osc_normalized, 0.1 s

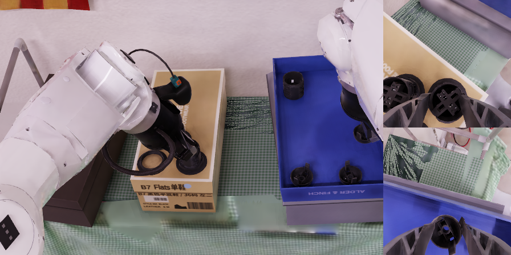R 603 -103 172, 13 -12 -98, -94 -33 -9, 35. L 582 191 146, 23 -32 -92, -76 -65 4, 36. Camera -2 3 957, 61 18 -78, 11 -98 -14

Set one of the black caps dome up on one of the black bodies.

[-0.001, -0.001, -0.003, 0.000, 0.000, 0.000, 0.46, 0.002, -0.001, -0.010, 0.000, 0.000, 0.000, 0.43]
